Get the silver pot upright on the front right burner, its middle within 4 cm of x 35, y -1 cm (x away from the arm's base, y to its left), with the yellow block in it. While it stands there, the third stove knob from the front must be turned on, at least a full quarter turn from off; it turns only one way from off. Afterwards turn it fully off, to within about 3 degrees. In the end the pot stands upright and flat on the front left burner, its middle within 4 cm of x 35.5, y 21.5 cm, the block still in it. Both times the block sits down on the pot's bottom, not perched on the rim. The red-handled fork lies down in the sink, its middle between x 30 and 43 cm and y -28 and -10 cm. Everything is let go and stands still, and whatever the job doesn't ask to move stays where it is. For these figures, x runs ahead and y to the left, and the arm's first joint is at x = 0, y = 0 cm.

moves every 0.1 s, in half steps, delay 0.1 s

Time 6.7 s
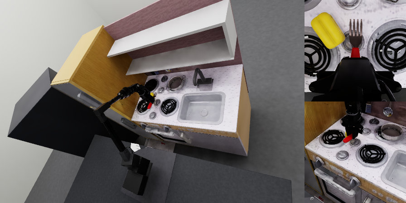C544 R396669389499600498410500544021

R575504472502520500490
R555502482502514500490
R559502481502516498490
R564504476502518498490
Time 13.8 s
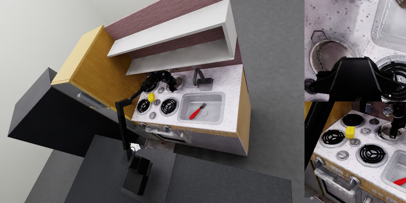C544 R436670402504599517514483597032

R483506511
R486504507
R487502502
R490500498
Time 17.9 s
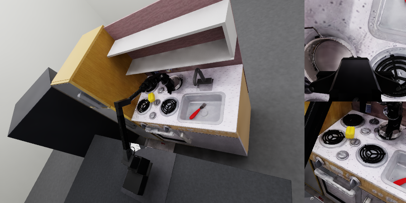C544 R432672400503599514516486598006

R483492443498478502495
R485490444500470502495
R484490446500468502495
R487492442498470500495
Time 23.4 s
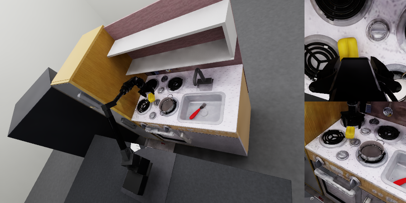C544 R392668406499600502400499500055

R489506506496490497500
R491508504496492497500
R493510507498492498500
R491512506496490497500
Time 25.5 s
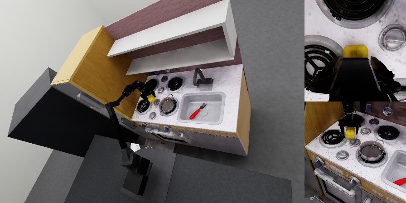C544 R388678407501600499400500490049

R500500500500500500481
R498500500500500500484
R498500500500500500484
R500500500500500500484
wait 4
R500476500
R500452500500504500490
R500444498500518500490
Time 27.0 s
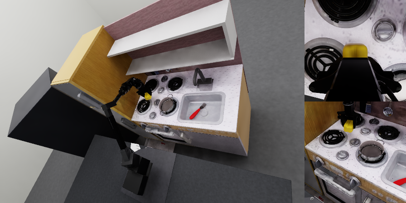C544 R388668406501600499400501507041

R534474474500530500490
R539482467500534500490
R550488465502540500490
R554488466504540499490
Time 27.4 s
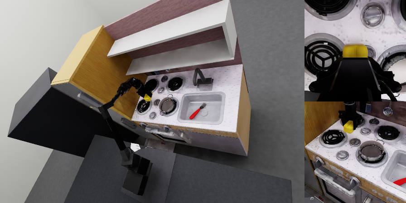C544 R391666400501600497404502526041

R552488464504540499490
R552488464502540500490
R552488464502540500490
R552492466504540499490
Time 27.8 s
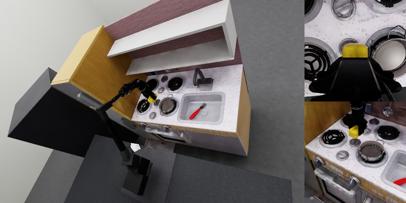C544 R400665393501600496413503550041

R552492464504542499490
R535490479502526500490
R532492482502522500490
R533494478502526500490
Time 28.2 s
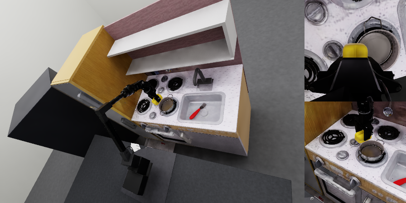C544 R407665387501600497426503567041

R531496478502524500490
R523494486504516499490
R520496490504514499490
R518496491502512500490
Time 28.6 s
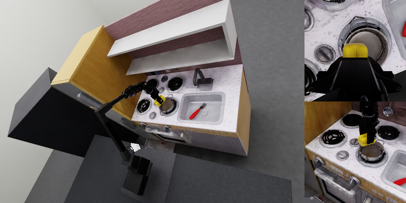C544 R411666383501600497434503575041

R517498489502512500490
R518498489502512500490
R518500489502512500490
R518498491504512501490
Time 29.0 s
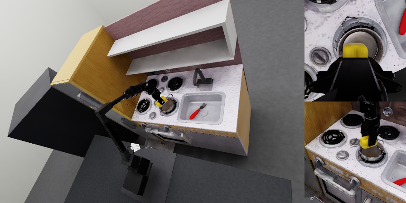C544 R413666381501600496438503578041

R514496493504510501490
R509494496502508500490
R506494501502506500490
R504494503
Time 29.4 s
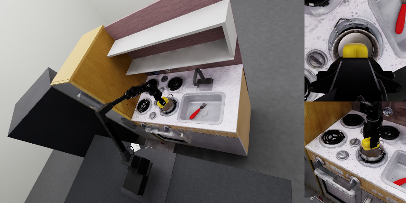C544 R415667380501600496441503580041

R504494501
R504494501
R504494503
R502496500
hold
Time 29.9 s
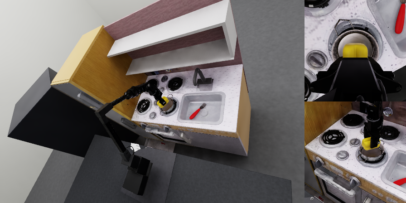C544 R415667380501600497442503581041

hold
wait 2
R500516500
R500528502
R500526500
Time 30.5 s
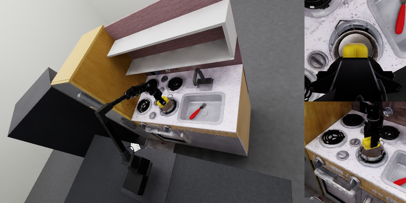C544 R415666381501600499442502581041

R498526498
R499528496
R498526498
R498522498
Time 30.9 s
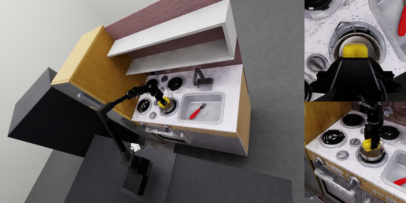C544 R415670381501600499442501582041

R498520498
R498522498
R496520497
R497518495
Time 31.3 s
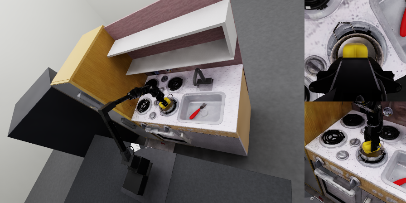C544 R415672381501600499442501582041

R496516497
R496512497500500500514
R496510497500500500511
R496508497498500502508
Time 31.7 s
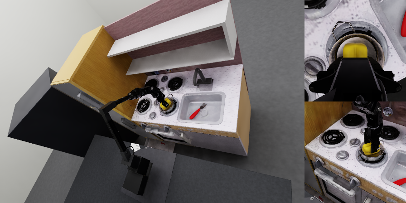C544 R415674381501600499442501582047

R496506499
R498506500
R498506498
R498504498
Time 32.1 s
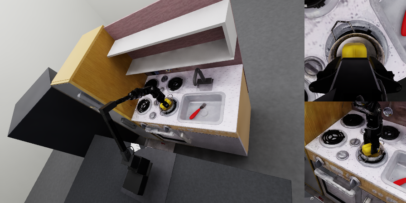C544 R415674381501600499443501582051

hold
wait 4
R500476500
R500454500
R498452508502504498500
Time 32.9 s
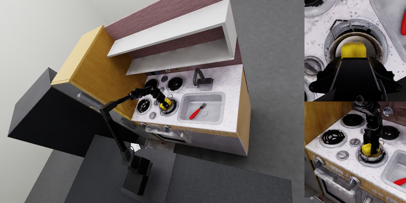C544 R415674380500600497443503582051

R498454520507510497500
R491470535508518500495
R486482550508524502495
R482492560507528504491
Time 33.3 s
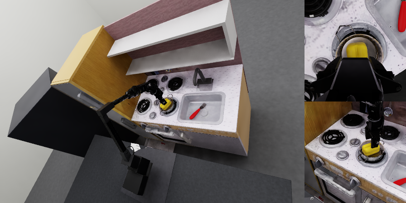C544 R416667384501600501454499589049

R474500566507530504493
R471512563505530503489
R470516565507530504492
R471524562505530505489
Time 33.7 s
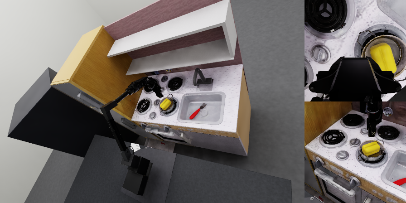C544 R413666397500600509478492597036

R471530562505530505493
R472532556505526503492
R475528544504520503495
R478524536504516503500
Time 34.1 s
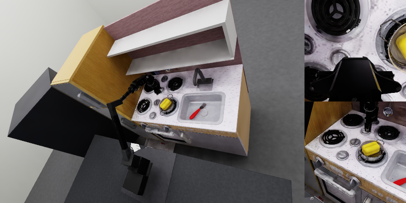C544 R409671409500599514501486599025

R484520529502508500500
R487516524
R490514518
R491510514
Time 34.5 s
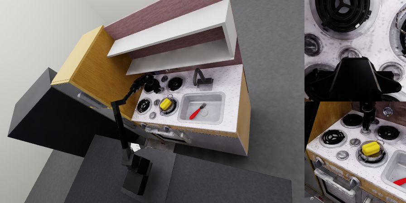C544 R406674415500599516508484598024

R494510511
R494510511
R494510511
R494508511
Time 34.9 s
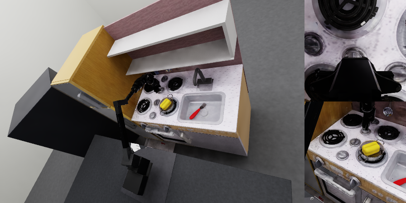C544 R406676417499599516508484598024

R494504507
R495502503
hold
hold
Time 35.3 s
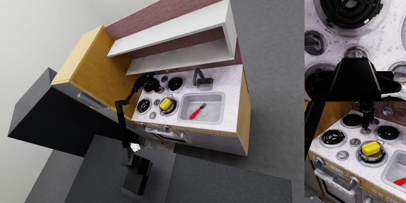C544 R405677418499599516508484598024

hold
R496506499
R495510503
R497510504498500500500
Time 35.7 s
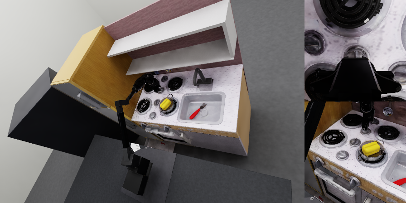C544 R405677418499599515508485599024

R498514502
R500514500
R502514500
R500510500500498498482
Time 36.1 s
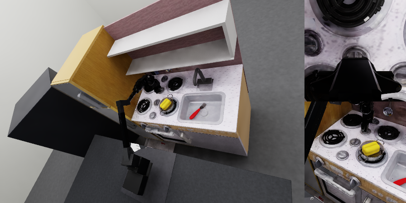C544 R404680419498599514508486599024

R500504500500498498482
R500506500500498500492
hold
hold
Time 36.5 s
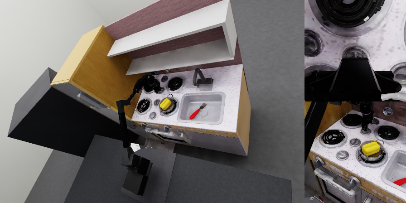C544 R404680418498599514508486599006

R502504500
R500502500500500500506
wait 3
R500502500499460494500
R500502500500422488500
R500502502501404486500
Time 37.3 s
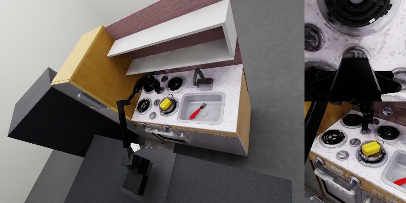C544 R404680418498599513487486598006

R500500502503398484500
R500502502503398484500
R500502502503396484500
R499500504505394485500
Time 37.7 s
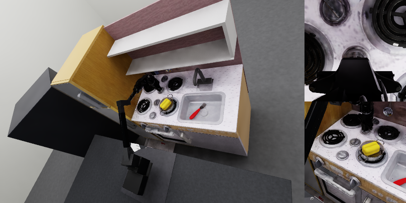C544 R404680418498599512421491561006

R499502504505396485500
R499502506505404485500
R499502506505410487500
R499502506504448493500
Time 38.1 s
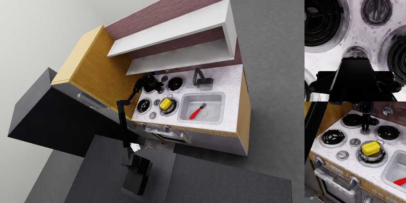C544 R405680418499599512401500489006

R497502505503488496500
R495504503
R497504504
R497504504
R497502505
R497502505
R497502504
R497502504503540505500
R497502505502582511500
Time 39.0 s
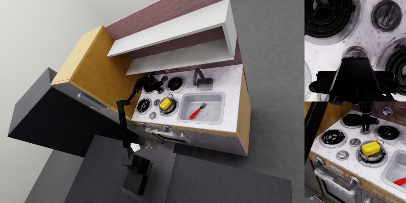C544 R405680418499599512402501482006

R497502505502598513500
R497502505502600513500
R497502504501600515500
R497502504501602515500
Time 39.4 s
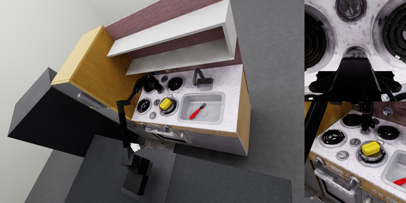C544 R405680418499599513415492552006

R498502502499604514500
R500502502499602514500
R498502502500590512500
R500502502500578510500
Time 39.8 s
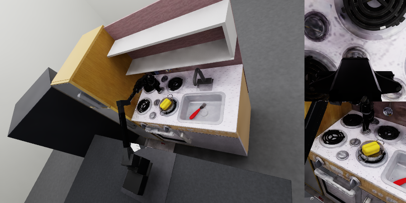C544 R404680418499599513477487596005

R498504502500566510500
R498502500500552508500
R500502502499530504500
R501500504502512500500
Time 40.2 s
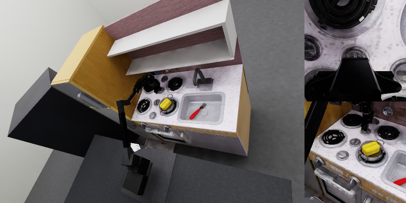C544 R404680418499599513517487598006

R500502502502510500500
R500502502502508500500
R499500504502508502500
R498502502502510502500
R500502502502510500500
R500502502502508500500
R499500504502508500500
R500496502502508500514
R500490502502510500510
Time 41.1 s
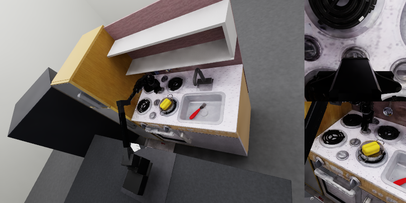C544 R404680418499599513520487597008

R498472500502502500505
R499456494
R499468496
R500474502
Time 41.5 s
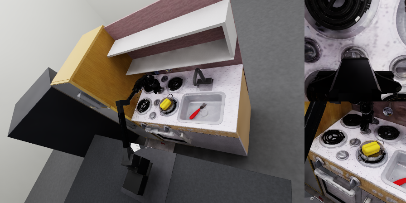C544 R404679418499599513523487597016

R502482500
R500488498
R500486500
R500488500
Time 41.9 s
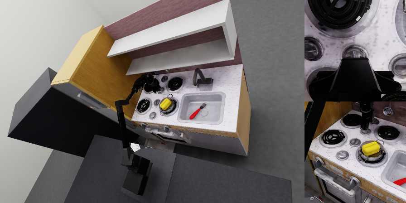C544 R404677418499599514523487597016

R500490500
R500494500
hold
hold
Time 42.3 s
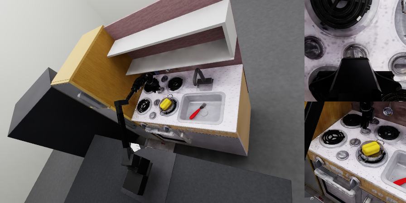C544 R404676418499599514523486596016

hold
R508486479500486500500
R515476454498474498500
R524464444502470498500
R526458444504468499500
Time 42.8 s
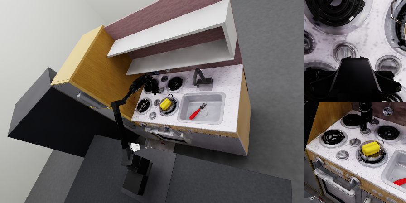C544 R403674411498599510507490599016

R525468466504486499500
R528476465506486499500
R529480449504474499500
R522486462502484500500
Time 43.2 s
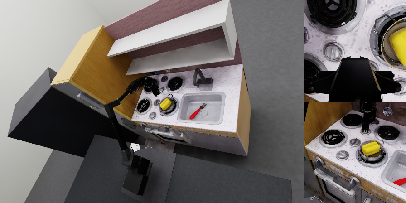C544 R407669402496599510487490599016

R530486463504486499506
R533492448504474499506
R524496460502486498500
R533494460502488498500
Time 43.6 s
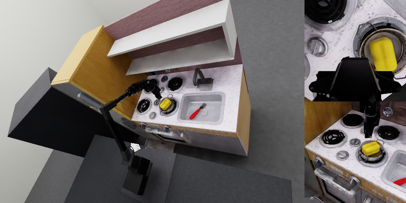C544 R411668392495599509471490595021

R535496448502472498500
R526498460502484498500
R532496462504490499500
R531496457504480499500
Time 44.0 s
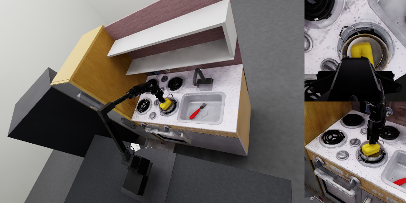C544 R415668384494600507456491589021

R527498458502484498500
R527500467502490498500
R522502472502490498500
R519502477504490499500
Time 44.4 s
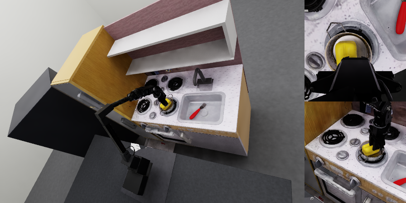C544 R419668376493600506444491582021

R516502481504494499500
R513502486502498498500
R510506490502498498500
R509510494
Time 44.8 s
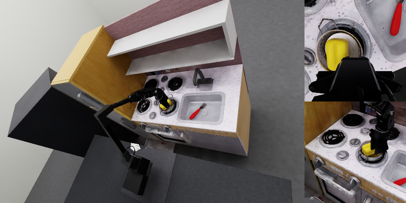C544 R421668372492600506439490579021

R509512494502498498500
R509512494502498500500
R507512495
R507508497
